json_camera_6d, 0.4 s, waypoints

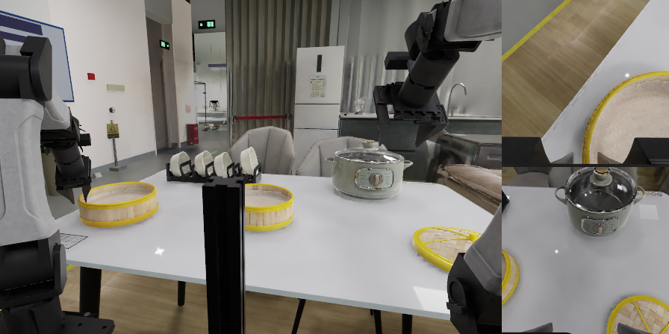R 326 -55 588, 9 50 86, 99 5 -13, 74. L -489 93 765, -25 62 74, 91 -10 40, 28. Camera 329, 0 -97 -24
{"right": {"position": [0.326, -0.055, 0.588], "rotation": [0.108, -0.866, 0.488, 0.990, 0.048, -0.133], "gripper": 0.074}, "left": {"position": [-0.489, 0.093, 0.765], "rotation": [-0.322, -0.775, 0.544, 0.912, -0.100, 0.398], "gripper": 0.028}}

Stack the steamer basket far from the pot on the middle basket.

{"right": {"position": [0.348, -0.032, 0.580], "rotation": [0.149, -0.875, 0.461, 0.977, 0.059, -0.204], "gripper": 0.033}, "left": {"position": [-0.489, 0.091, 0.766], "rotation": [-0.317, -0.783, 0.535, 0.912, -0.096, 0.399], "gripper": 0.000}}
